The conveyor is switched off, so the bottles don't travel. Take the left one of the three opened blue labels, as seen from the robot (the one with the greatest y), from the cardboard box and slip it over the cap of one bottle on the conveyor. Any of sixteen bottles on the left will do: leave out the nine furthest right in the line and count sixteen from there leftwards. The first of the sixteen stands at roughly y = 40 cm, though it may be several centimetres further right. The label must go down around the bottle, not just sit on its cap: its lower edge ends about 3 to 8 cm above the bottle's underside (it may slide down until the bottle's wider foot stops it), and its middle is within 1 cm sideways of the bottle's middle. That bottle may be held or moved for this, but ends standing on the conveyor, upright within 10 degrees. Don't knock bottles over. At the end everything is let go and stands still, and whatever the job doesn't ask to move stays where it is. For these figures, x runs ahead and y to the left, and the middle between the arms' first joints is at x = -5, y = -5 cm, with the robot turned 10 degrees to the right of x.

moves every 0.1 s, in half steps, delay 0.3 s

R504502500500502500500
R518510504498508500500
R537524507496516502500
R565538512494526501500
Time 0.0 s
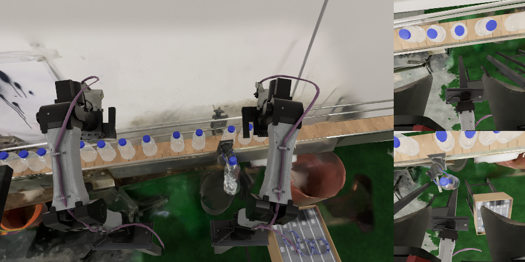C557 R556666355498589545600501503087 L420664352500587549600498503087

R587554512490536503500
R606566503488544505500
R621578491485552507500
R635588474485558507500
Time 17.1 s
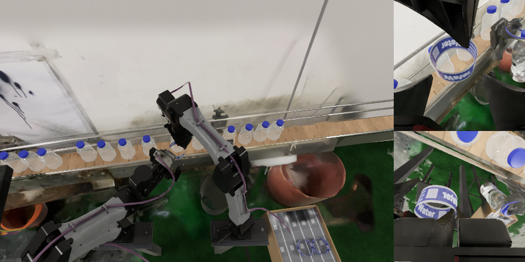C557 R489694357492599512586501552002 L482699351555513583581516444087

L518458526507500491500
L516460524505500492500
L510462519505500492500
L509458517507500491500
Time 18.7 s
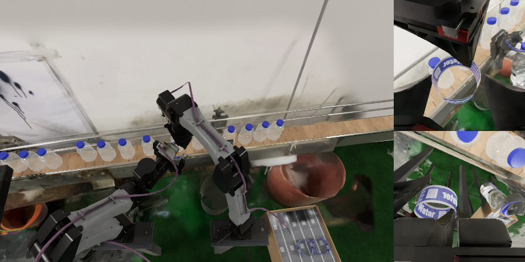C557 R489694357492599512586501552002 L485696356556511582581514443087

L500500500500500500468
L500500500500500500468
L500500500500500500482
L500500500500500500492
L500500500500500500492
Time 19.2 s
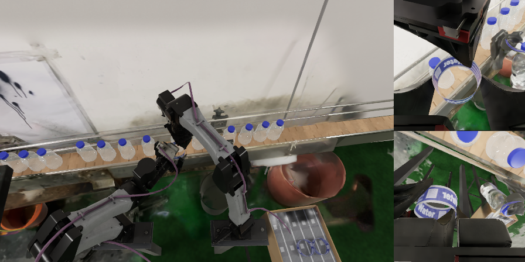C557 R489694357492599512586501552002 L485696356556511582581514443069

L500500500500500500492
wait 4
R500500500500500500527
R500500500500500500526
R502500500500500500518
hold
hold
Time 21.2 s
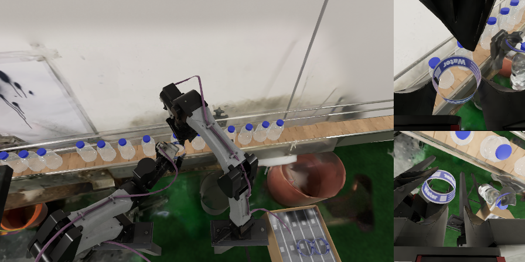C557 R491680356485596522586501551027 L485696356556511582581514443064

R508490503
R508490503
R506490501
R504492500
R502492498
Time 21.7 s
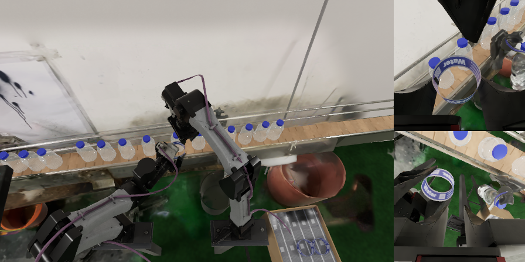C557 R492679356485596524586501551027 L485696356556511582581514443064

R502496498
hold
R500504500
R500504500
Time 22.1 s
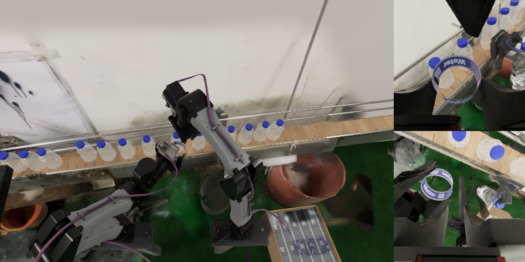C557 R493678356484595525586501551027 L485696356556511582581514443064

R500504500
R500504500
hold
R500504500
R500504500
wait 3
L496500504
L487500511500496500490
L476500524498494500490
L461500537498490500490
L446502547496486500490
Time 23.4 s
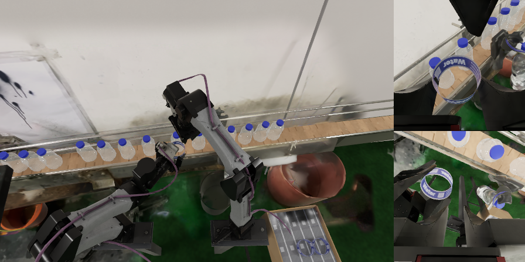C557 R493678356484595525586501551027 L485696357555511583582514444064

L433508552496484500490
L419508557494484499490
L406508558494482499490
L395504557496482498490
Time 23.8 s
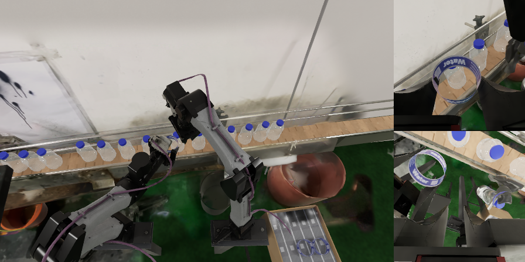C557 R493678356484595525586501551027 L476695364547510587586513452064

L383508552494480497490
L370510545494480495490
L362506536496480496490
L357506523497480494490
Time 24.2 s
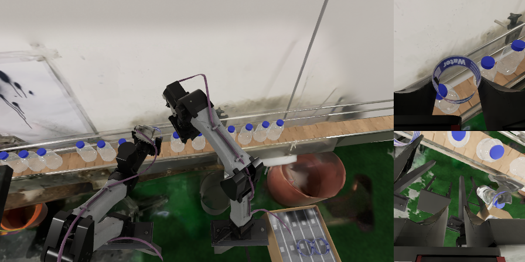C557 R493678356484595525586501551027 L456695375533512594593511466064

L356506511499480494490
L356504499499482494490
L361506488499482494490
L368506476499484494490
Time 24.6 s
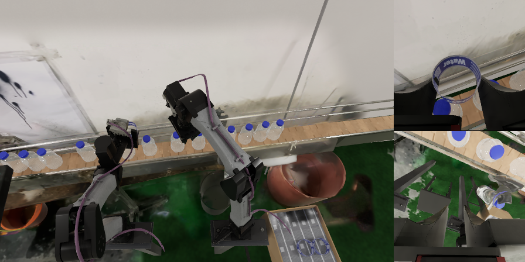C557 R493678356484595525586501551027 L428696381514514598598508484064

L378508467499486494490
L387508462501486494490
L403508461501490494490
L419508463501492494490
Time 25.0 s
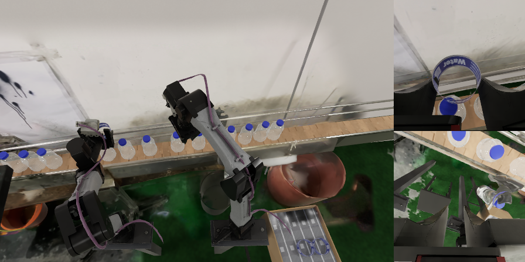C557 R493678356484595525586501551027 L401696378498514599600505502064

L437506466500494496490
L456506474500496496490
L477506484
L492508495
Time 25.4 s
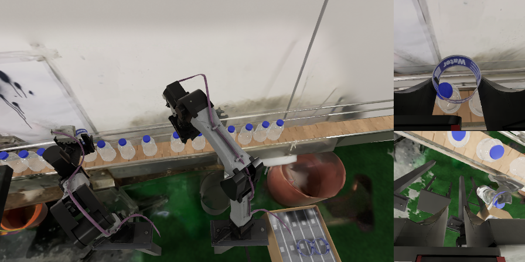C557 R493678356484595525586501551027 L381696370487514598599502513064

L502508500
L502508502
L502508502
L500508502
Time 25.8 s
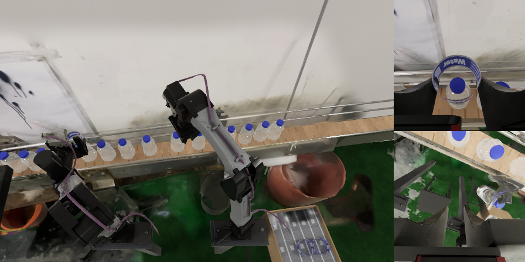C557 R493678356484595525586501551027 L377695367485513598599501515064

L500510500
L500506500
hold
hold
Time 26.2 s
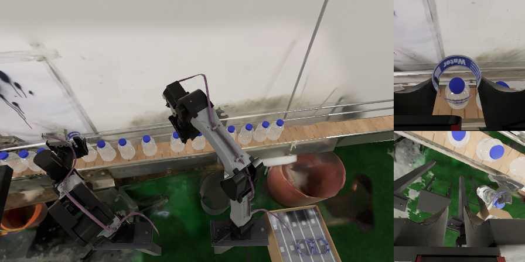C557 R493678356484595525586501551027 L377696368486513598599501514064

hold
L497510506
L495516510
L495522510
L497518508
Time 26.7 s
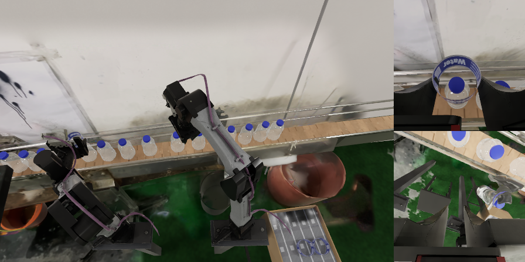C557 R493678356484595525586501551027 L377696368486514598599501514064

L499518506
L502518504
L504522502
L506526501
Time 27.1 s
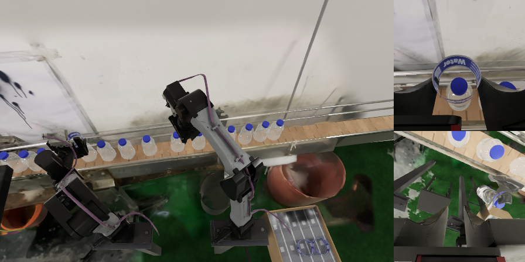C557 R493678356484595525586501551027 L375699369486513598599501514064

L508526499
L510524497
L512522495
L512522495
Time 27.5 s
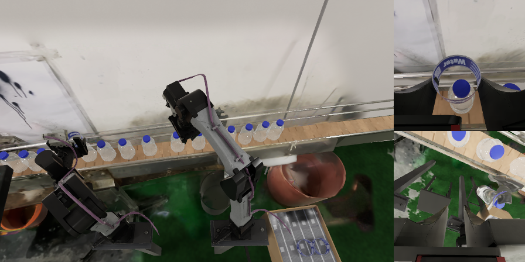C557 R493678356484595525586501551027 L374699370486512598599502514064

L510522495
L510522495
L510522495
L509518495
L504510498
L502504500
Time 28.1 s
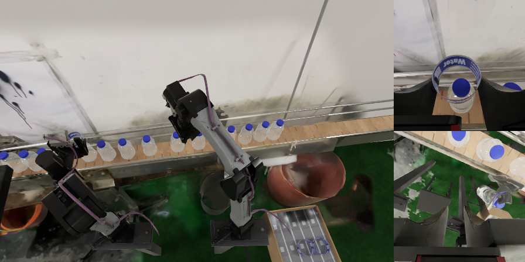C557 R493678356484595525586501551027 L375701370486512598599502514064

hold
hold
hold
L500528500
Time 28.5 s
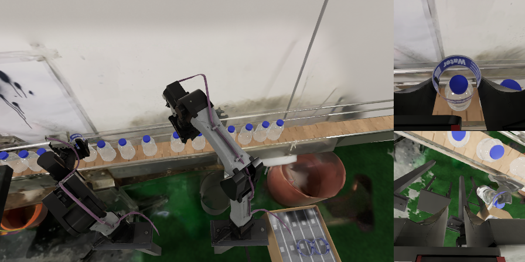C557 R493678356484595525586501551027 L376702369486514598599501514064

L502556502
L504556500
L504558498496500496490
L500542500
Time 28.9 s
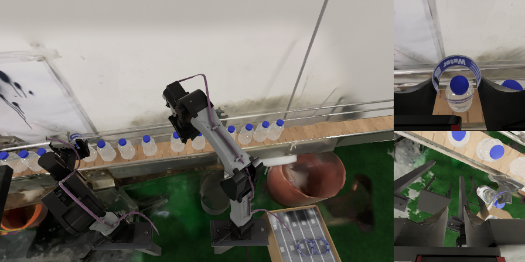C557 R493678356484595525586501551027 L375703370486512598599502514064

L500550500
L502540498
L500528500
L500520500
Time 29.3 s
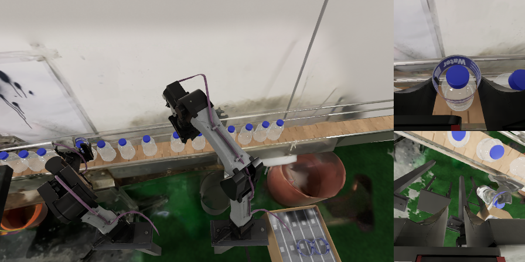C557 R493678356484595525586501551027 L376712370486512598599502514064

L500526500
L502526498
L500522498
L500522498
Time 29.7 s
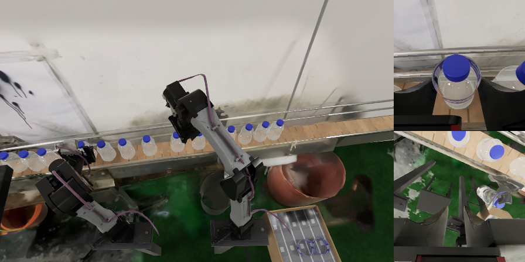C557 R493678356484595525586501551027 L376717370486513598599502514064

L500524500
L502522498
L502516498
L500508498
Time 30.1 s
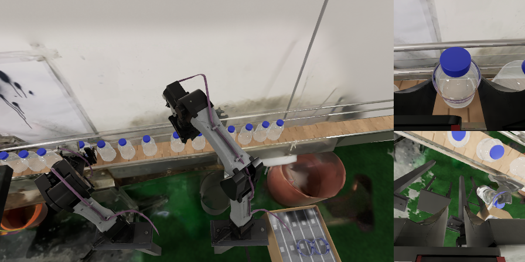C557 R493678356484595525586501551027 L376721370486512598599502514064

hold
hold
hold
L500502500500500498514
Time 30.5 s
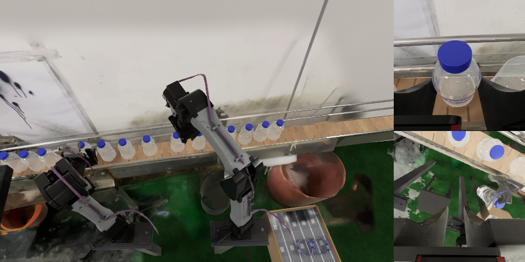C557 R493678356484595525586501551027 L376723370486513598599502514064

L500502500500500498510
L500502500500500500506
hold
hold
hold
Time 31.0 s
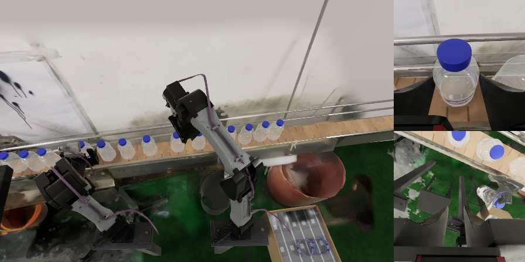C557 R493678356484595525586501551027 L376723369486513598599501514074

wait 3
L505492470
L507486448
L507474438
L505464462505504507500
L512446457505508507500
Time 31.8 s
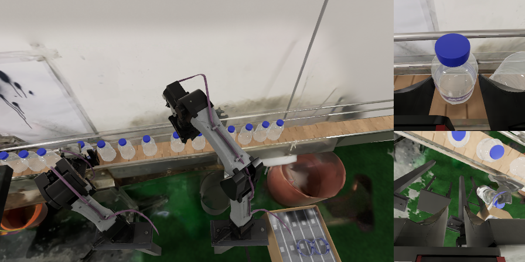C557 R493678356484595525586501551027 L377725367485515598599500515073

L517432439502508504500
L512430453505508510500
L508444483509510517500
L510482497503510508500
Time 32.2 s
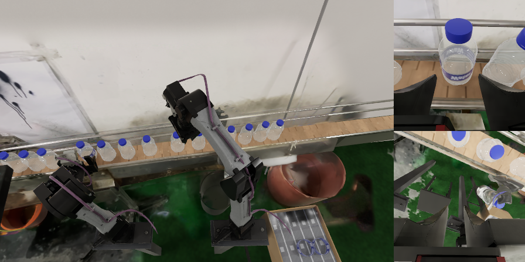C557 R493678356484595525586501551027 L377722358483517597598496518073

L508494497502506504500
L506494497
L504494496
L502492498
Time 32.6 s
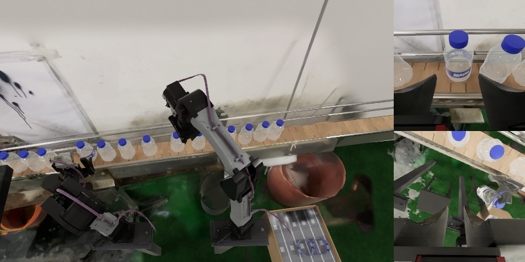C557 R493678356484595525586501551027 L378715354484514598599500516073

L502492500
L500492500
L500494500
hold
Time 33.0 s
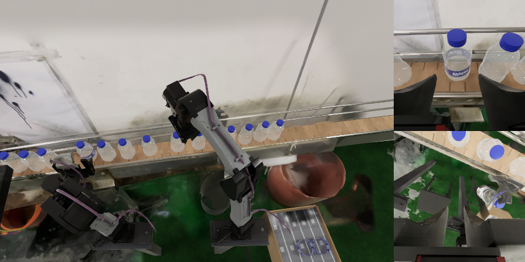C557 R493678356484595525586501551027 L379715354486514598599500515073

hold
hold
hold
hold
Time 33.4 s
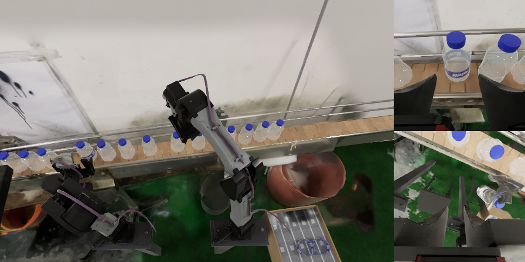C557 R493678356484595525586501551027 L379714354486513598599501514073

hold
hold
hold
hold
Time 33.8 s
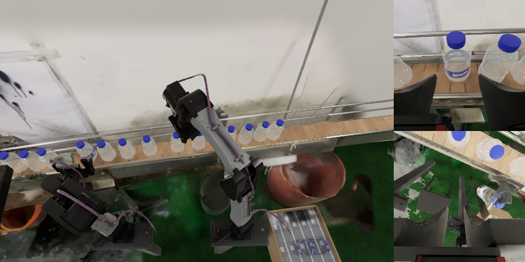C557 R493678356484595525586501551027 L379714354486513598599501514073

hold
hold
hold
hold
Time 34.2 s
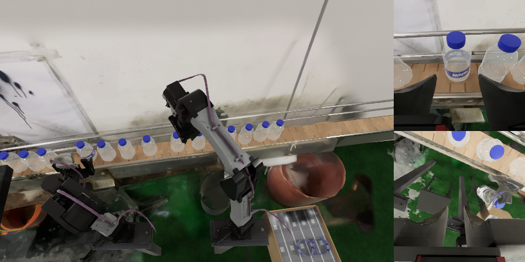C557 R493678356484595525586501551027 L379714354486513598599501514073

hold
